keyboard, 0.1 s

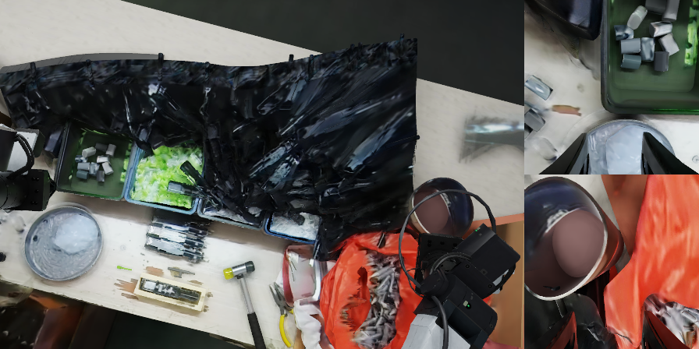R 412 708 48, 41 85 33, -2 37 -93, 43. L -302 767 164, 12 95 28, 99 -11 -7, 35. Camera 890, 13 96 25, 99 -13 0

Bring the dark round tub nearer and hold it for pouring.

R> a1 x1 L> x1
